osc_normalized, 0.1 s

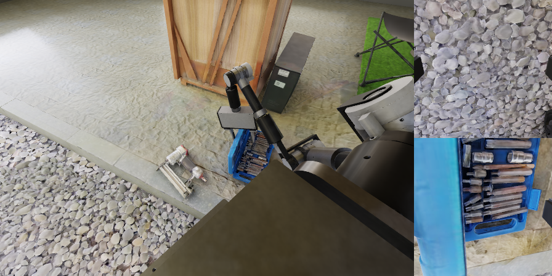R 429 -543 153, -29 -14 -95, -86 -41 32, 79. L 531 415 212, -1 0 -100, -1 -100 0, 82. Base. Head -42 50. Camera 126 -53 822, 48 -43 -77, -67 -74 0

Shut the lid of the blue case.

[-0.020, -0.012, -0.002, 0.001, -0.005, -0.001, -0.94, 0.000, 0.000, 0.000, 0.000, 0.000, 0.000, -1.00, 0.000, 0.000, -0.001, 0.000, 0.000]
